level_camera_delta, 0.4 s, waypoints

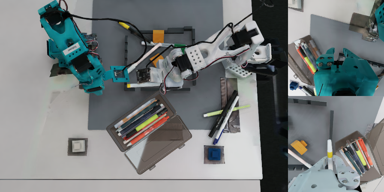R 19 775 145, -24 97 -10, 8 -8 -99, 8. L -150 768 140, 5 99 -12, -21 13 97, 18. Camera 863, -4 99 16, 100 4 0

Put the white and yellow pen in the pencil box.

R481504469507469499492 L546516540503489497501
